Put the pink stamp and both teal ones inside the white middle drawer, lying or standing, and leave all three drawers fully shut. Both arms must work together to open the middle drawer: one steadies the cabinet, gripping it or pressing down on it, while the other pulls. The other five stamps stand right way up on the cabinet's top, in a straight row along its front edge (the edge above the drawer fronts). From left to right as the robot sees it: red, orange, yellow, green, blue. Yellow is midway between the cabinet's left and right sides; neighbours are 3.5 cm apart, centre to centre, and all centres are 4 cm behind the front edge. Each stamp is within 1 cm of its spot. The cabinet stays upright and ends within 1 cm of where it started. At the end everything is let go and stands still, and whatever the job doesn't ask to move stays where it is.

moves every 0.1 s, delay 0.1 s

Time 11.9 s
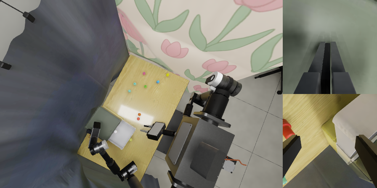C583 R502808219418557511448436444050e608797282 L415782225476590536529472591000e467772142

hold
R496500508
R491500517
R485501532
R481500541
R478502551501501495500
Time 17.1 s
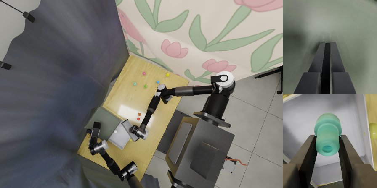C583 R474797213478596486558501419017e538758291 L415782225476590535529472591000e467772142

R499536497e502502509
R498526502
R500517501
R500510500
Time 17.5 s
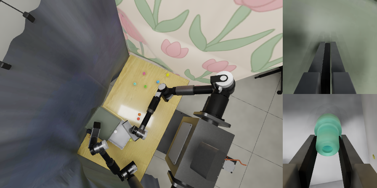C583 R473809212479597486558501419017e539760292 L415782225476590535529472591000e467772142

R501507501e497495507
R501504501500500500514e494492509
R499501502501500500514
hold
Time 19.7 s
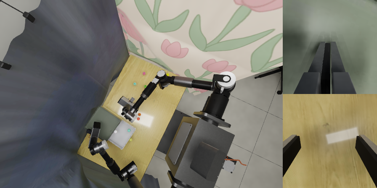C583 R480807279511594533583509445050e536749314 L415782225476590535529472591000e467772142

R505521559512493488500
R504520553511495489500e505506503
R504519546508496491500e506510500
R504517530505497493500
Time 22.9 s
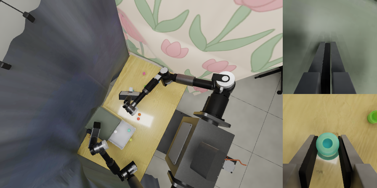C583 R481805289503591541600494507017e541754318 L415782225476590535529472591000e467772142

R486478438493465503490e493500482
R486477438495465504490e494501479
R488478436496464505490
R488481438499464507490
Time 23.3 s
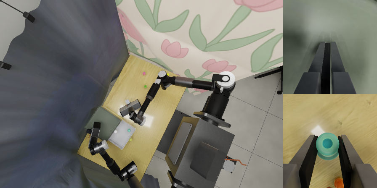C583 R475797265481594529585500553017e538752312 L415782225476590535529472591000e467772142

R489483440501465508490
R490488437504466509490e494500476
R491493435506467510490e497504471
R495501436506468510490
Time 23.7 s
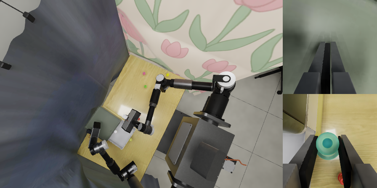C583 R469790234455588514538505592017e534749304 L415782225476590535529472591000e467772142

R495505442508470511490
R494518464506482507490e504510484
R494529482503492503490e511521487
R496536492
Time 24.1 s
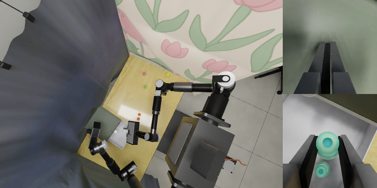C583 R465797216442581504507500600017e534751297 L415782225476590535529472591000e467772142

R496537498
R497527501
R499516501
R499510501
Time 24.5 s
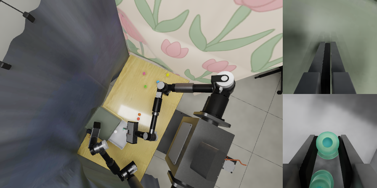C583 R464808216442581504507500600017e537757295 L415782225476590535529472591000e467772142

R500507501e506508498
R500504500500501500514e505507498
R501502499500501500514
hold
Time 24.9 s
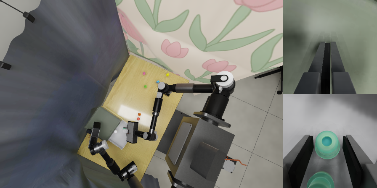C583 R464811216442581505507499600032e538758295 L415782225476590535529472591000e467772142

hold
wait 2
R502489500
R504478500
R507468503498501500500
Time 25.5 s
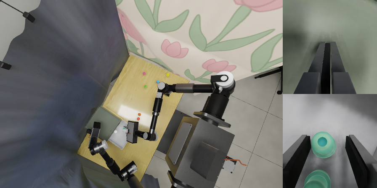C583 R465807217442581506508499600032e538758296 L415782225476590535529472591000e467772142

R509462507498503500500
R511474519490516499500
R512488531483529499500
R515497540482532499519
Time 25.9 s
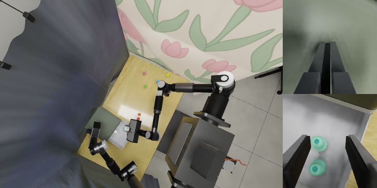C583 R470795225444583508532513594032e540760299 L415782225476590535529472591000e467772142

R516501543481533499519
R516504544482534499500
R516506543483534500500
R515508541483534501500
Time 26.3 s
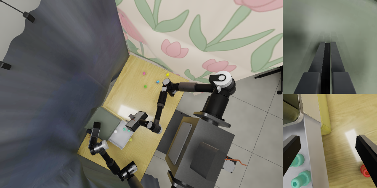C583 R477796243449585512573536558050e552771304 L415782225476590535529472591000e467772142

R514508539483534501500e527520509
R515509539484534501500e527519507
R514509541485535502500
R515511540485535502500
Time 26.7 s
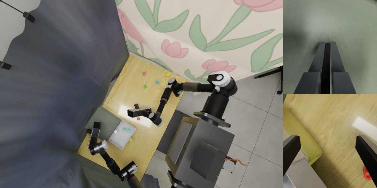C583 R483799261454587517588547502050e565781306 L415782225476590535529472591000e467772142

R516511540485535502500
R516511541486535503500
R516511541487535504500
R516510541487536504500
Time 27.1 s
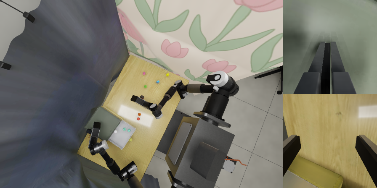C583 R489803279459589522570546446050e578789304 L415782225476590535529472591000e467772142

R515510541487536504500
R515511541488535505500
R516510541489536506500
R516510540489536506500
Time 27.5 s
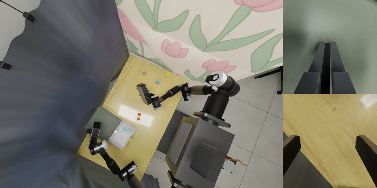C583 R496807298466590527524537410050e589793299 L415782225476590535529472591000e467772142

R515510540489536506500
R515510540490536507500
R515511539491536508500
R514512538491536508500e512503494
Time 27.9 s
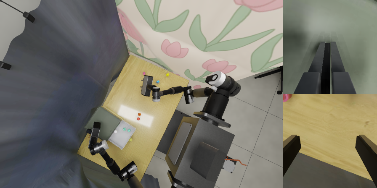C583 R503811315471590532467522408050e596796294 L415782225476590535529472591000e467772142

R513513536491536508500e509502496
R513514535493532508500
R513516533494529507500
R509513522496521505500
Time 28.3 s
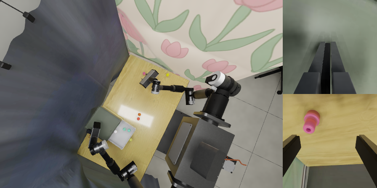C583 R508816331476591535424505435050e600797291 L415782225476590535529472591000e467772142

R506509514497513504500e506501505
R503505507498506502500e505501508
R501501503
hold
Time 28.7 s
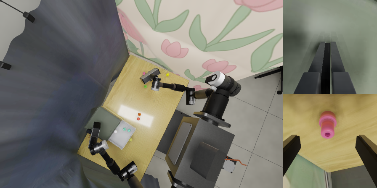C583 R510819334477591535417500445050e601798291 L415782225476590535529472591000e467772142

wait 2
R498507503
R496513507
R495518509
R495522511
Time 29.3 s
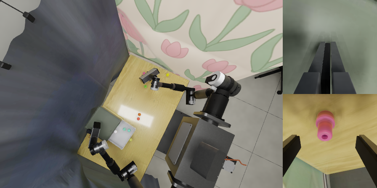C583 R507824336476591535417500444050e602798292 L415782225476590535529472591000e467772142

R496519509e505500513
R497515507e504500514
R498507505501500499460
R500501502501501500460
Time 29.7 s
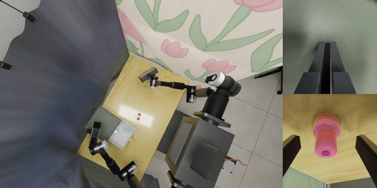C583 R506831339477591535417501444024e604798296 L415782225476590535529472591000e467772142

R500500500500500500476
R500500500500500500483
R500500500500500500483
R500500500500500500483
